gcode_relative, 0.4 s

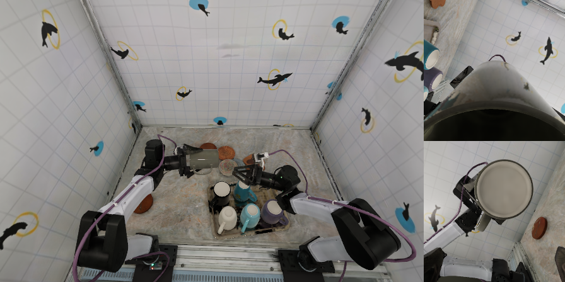R 258 -27 246, 23 97 8, 38 -1 -93, 95. L 305 118 258, 29 -95 -14, 44 0 90, 80. Camera -124 46 864, 66 3 -75, 4 -100 -1

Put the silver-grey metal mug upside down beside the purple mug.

T1 G91 G1 X0.0 Y-0.2 Z-0.1 A0.1 B-0.1 C0.1 S95.8
T2 G91 G1 X-0.2 Y0.1 Z0.6 A-0.2 B-0.3 C-0.1 S38.6
